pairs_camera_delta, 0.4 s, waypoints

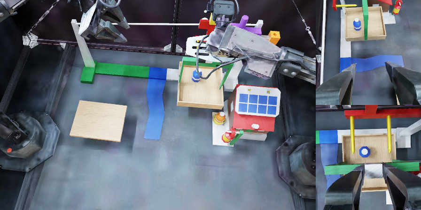R 147 -140 715, 3 -7 100, 100 9 -2, 22. L -88 -192 663, 74 37 56, -9 88 -46, 40. Camera 838, 2 -44 -90

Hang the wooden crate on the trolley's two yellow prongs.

R: position x=-2 y=-10 z=+3 rotation rx=+0.3 ry=+1.9 rz=+0.1 grip=-22 | L: position x=+0 y=+0 z=+0 rotation rx=-0.1 ry=+0.0 rz=+0.0
